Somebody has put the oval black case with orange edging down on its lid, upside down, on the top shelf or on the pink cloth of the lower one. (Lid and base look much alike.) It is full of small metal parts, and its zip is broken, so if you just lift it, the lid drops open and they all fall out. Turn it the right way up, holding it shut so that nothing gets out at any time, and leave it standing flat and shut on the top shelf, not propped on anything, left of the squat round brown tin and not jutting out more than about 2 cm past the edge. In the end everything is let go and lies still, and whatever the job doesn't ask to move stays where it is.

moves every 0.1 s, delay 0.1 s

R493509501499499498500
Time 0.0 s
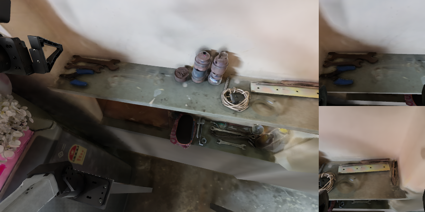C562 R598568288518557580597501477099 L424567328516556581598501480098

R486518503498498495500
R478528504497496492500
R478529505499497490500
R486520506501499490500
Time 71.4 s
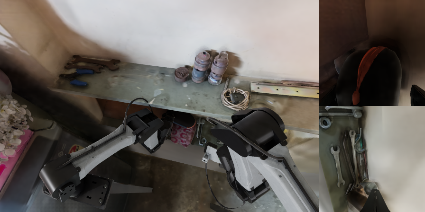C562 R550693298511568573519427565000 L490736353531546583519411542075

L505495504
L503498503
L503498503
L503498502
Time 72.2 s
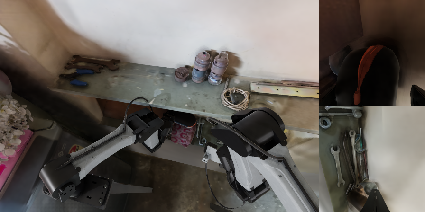C562 R550693298511568573520427565000 L491736353532546583520411542075

L500498502
L500498502
L500498502
L500498502
L500498501
L500498501
L500498501
L500498502
L500498501
hold
L503499504
L504500507
L508501510499499500500
L509501511498499500500
L507501509
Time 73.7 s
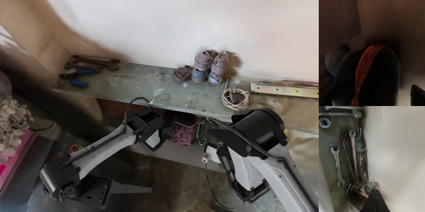C562 R550693298511568573520427565000 L494736356532547582520412542075

L505503507
L505503507498499500500
L506502508497499500500
L503502506
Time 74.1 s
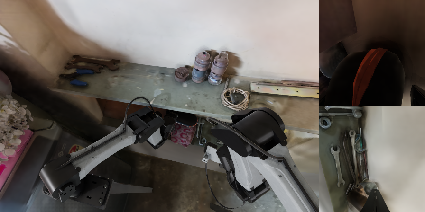C562 R550693298511568573520427565000 L495737357532549581522413544075

L504501506
L505501508
L504501507498499499500
L503499506
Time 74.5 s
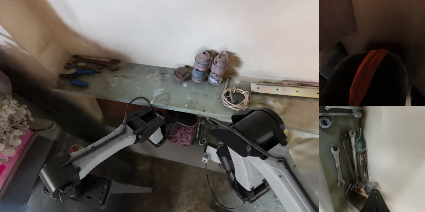C562 R550693298511568573520427565000 L496738358531551580523414546075

L501498504
L501498504
L501498504
L501498504
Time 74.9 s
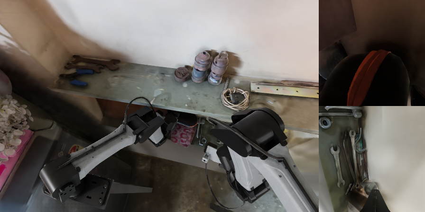C562 R550693298511568573520427565000 L496738358531551580523414546075

L501498504
L500498503
L500498503
L500498503
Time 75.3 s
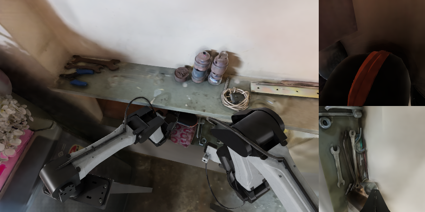C562 R550693298511568573520427565000 L496738359531551580522414547075

L500497503
L500497502
L500497502
L500497502
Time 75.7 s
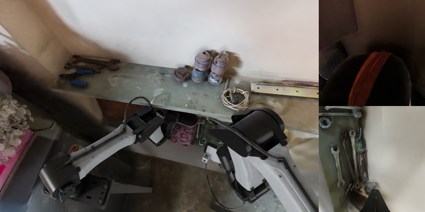C562 R550693298511568573520427565000 L496738359531552580522414547075

L501497502
L500498502
L500498502
L500498502
L500498502
L500498502
L501498502
L501498502
L500498502
L501498501
L501496501502500499495
L500495500503499499495
L500493500504499499491
L501491500505499499492
L500490500505499498489
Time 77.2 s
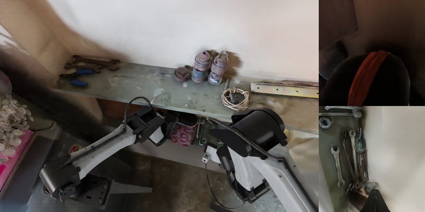C562 R550693298511568573520427565000 L497738358531552580522414547071

L500488500506499498490
L500488500507499498486
L499489500506499499490
L498493498504499500485
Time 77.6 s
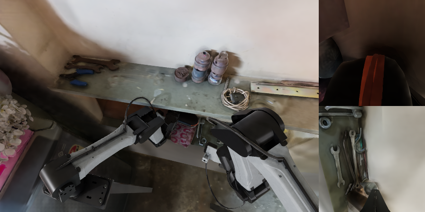C562 R550693298511568573520427565000 L497736359532548581521413544059

L498491497505499499492
L498491496505499499484
L498490495505499499492
L498491494505499499492
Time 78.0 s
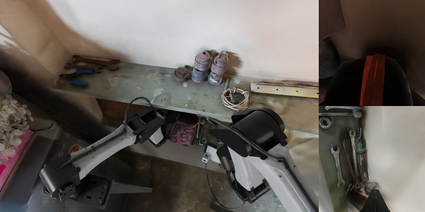C562 R550693298511568573520427565000 L497735359533546582520411541057

L498492493504499499492
L498494493503499500490
L498497493
L498499493
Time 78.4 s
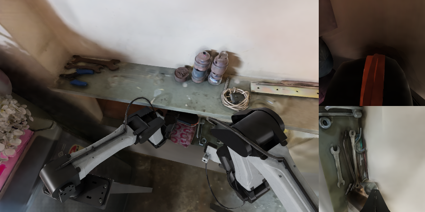C562 R550693298511568573520427565000 L497733359533543584518410539057

L498500493
L498500493
L498501493
L498504493
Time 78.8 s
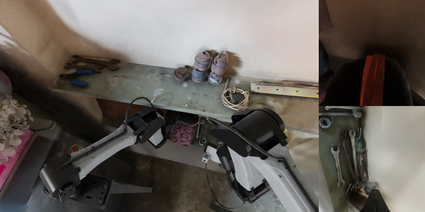C562 R550693298511568573520427565000 L498731359533541585517409537057

L497507494
L497509494498501502490
L497509494497501502490
L497509494497501502490
L497509494497501502490
L497509494497501502490
L495505488498500502490
L494501482498500503490
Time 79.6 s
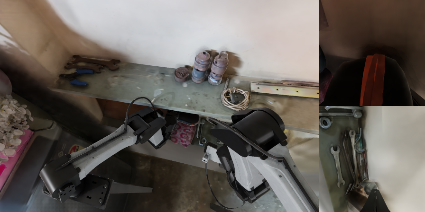C562 R550693298511568573520427565000 L497730358532541586518409537057

L492495472498498502490
L494489465499497501490
L498489475
L497487478501497498490
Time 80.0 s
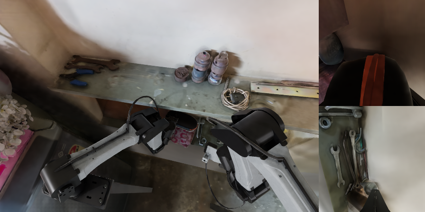C562 R550693298511568573520427565000 L495729349530544584522411539057

L494488480501496498490
L490490478500495499490
L491494480500496499490
L493496482500497499490
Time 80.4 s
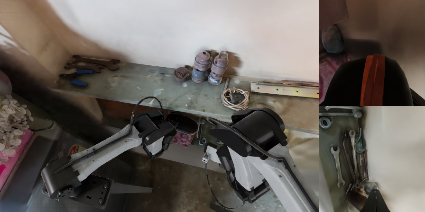C562 R550693298511568573520427565000 L494724342529543586520410539057

L492497486500497499490
L492498489500496500490
L493499490499497500490
L494499490499497500490
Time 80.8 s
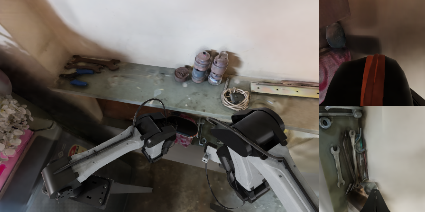C562 R550693298511568573520427565000 L493722339528542586519410538057

L494500489
L493501489
L493503490
L493504493499498502490
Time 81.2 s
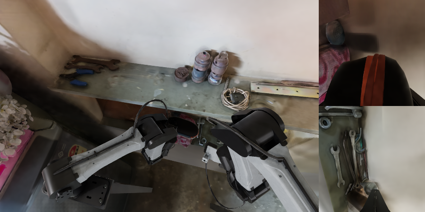C562 R550693298511568573520427565000 L493721336528542587518409538057

L493505496499498502490
L494505497
L494505496
L494506496
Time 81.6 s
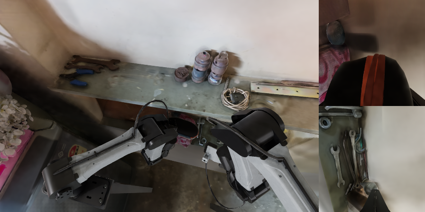C562 R550693298511568573520427565000 L493720336527541587517409538057

L495506496
L496505497
L496505498
L496505498
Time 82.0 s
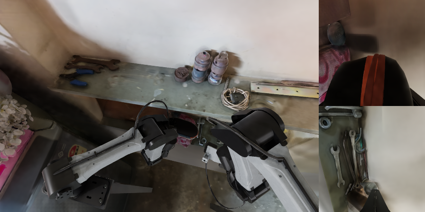C562 R550693298511568573520427565000 L492720336526541587517409538057

L496505498
L497505498
L497504498
L498503499
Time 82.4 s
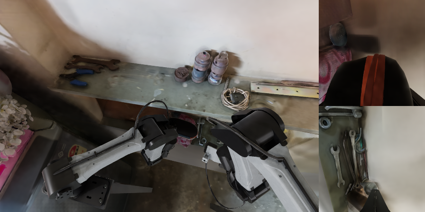C562 R550693298511568573520427565000 L492721335526542587518410539057

L498502499
L498502499
L498502499
L499502499
L498502499
L498502499
L499502499
L499501499
L499502499
L499501499
L499501499
L501495496500501504490
L504488492501503508490
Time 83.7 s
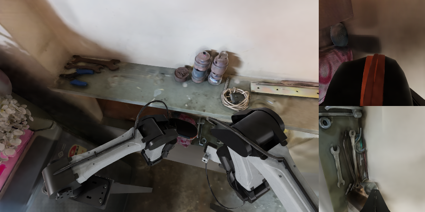C562 R550693298511568573520427565000 L492721335525543587519410539057

L508477487502505513490
L516465488504507516490
L523451490508509517490
L525444490510511518490
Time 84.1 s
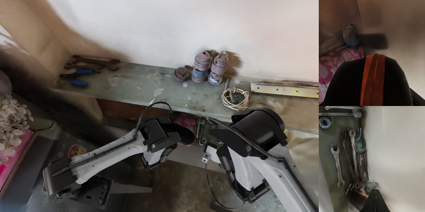C562 R550693298511568573520427565000 L491717328524548585536415538057

L521443487511512520490
L514445484511512522490
L510447483511512523490
L508448483511512523490
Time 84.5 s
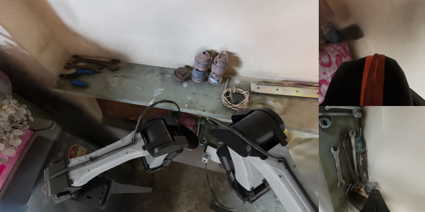C562 R550693298511568573520427565000 L496701321527546585557421524057

L508447483512513523490
L507447483513513523490
L505447483513514523490
L504448483514514523490
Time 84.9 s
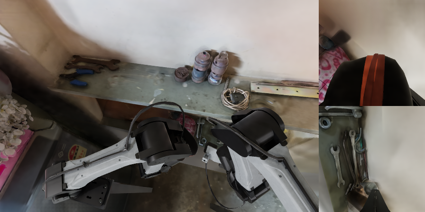C562 R550693298511568573520427565000 L498686314531543585574433507057

L503447485514514523490
L503447486514514522490
L503447487514515522490
L502448488515515522490
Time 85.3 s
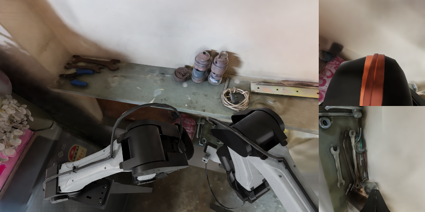C562 R550693298511568573520427565000 L498673309536541584585448490057

L501449490515515522490
L500450492515515523490
L500450495516515523490
L501451496516516523490
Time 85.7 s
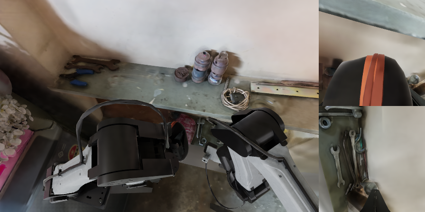C562 R550693298511568573520427565000 L498655305541537583590469469057

L502454496516517523490
L502457495515518524490
L502459496515519524490
L501461497516520524490
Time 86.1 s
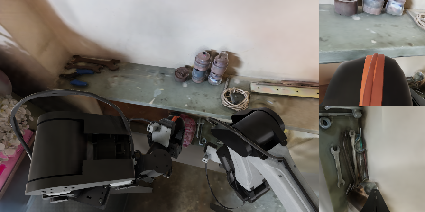C562 R550693298511568573520427565000 L498639304548532582588490453057

L500464498516520524490
L499466499517519524490
L501467499518520523490
L502468499518520522490
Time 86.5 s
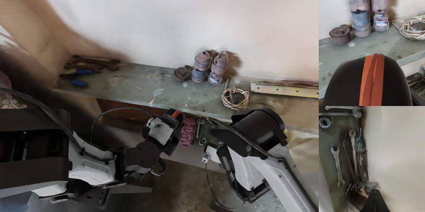C562 R550693298511568573520427565000 L497626304555528578579513440057

L501473500518520522490
L500475499519521522490
L500479500519521522490
L501480500519522521490
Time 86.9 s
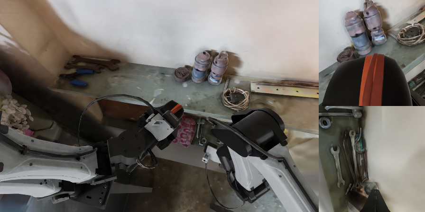C562 R550693298511568573520427565000 L496618306561526575567533434057

L502484501520522521490
L502487501520523520490
L502491502520524519490
L501493503520524518490
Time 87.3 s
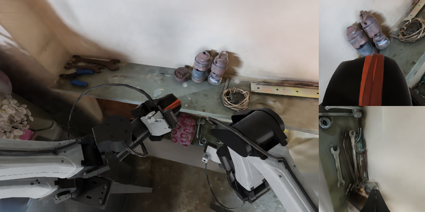C562 R550693298511568573520427565000 L494613310568526568546556432056

L501494504521525516490
L501494504522526515490
L500496503523527513490
L500498503524527513490
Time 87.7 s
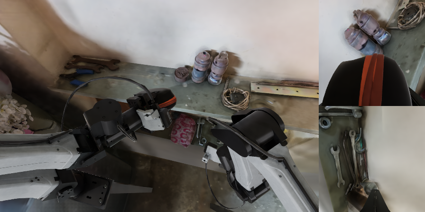C562 R550693298511568573520427565000 L491615315574529561525572435056

L499501503524528512490
L498499502526529510490
L496497503528529507490
L496496503530529506490
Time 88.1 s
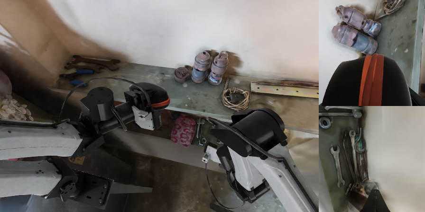C562 R550693298511568573520427565000 L485623319579535551502581442056

L495497502531530505490
L495495501531529503490
L500489499528525501490
L502488498525523500490
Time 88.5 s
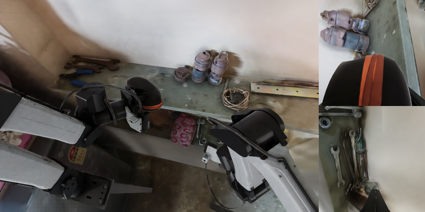C562 R550693298511568573520427565000 L480629322584534541486589456056

L502488498523521499490
L500489501522518498490
L500489501520516498490
L502488500519515498490
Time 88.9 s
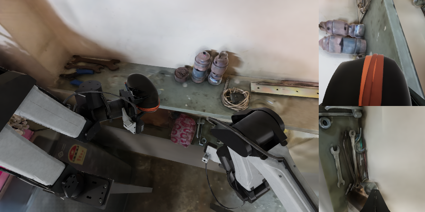C562 R550693298511568573520427565000 L478631322588532536480592467056

L503487500517514497490
L502489500516513497490
L501490500515513498490
L501490500515512498490
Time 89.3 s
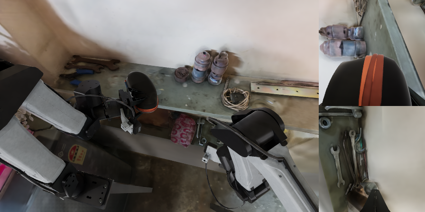C562 R550693298511568573520427565000 L476633323589531532477594476056

L503488499513511497490
L504489497510510497490
L505488496509509497490
L505487497509508496490
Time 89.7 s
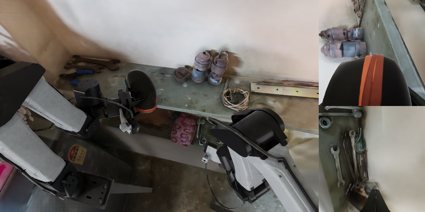C562 R550693298511568573520427565000 L476633323590530531475595481056

L504487498508508496490
L504487498508507496490
L504488498507507497490
L504491498505505498490
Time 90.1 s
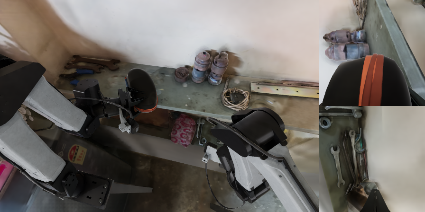C562 R550693298511568573520427565000 L476631323592527529477596486056

L502494498503503499490
L501496499
L500498499
L500498500
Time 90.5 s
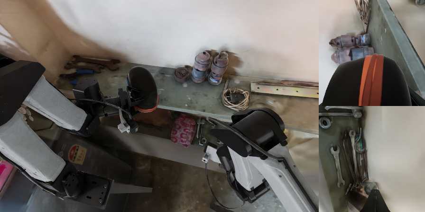C562 R550693298511568573520427565000 L477630323593525527477597489056

L500498501
hold
hold
hold
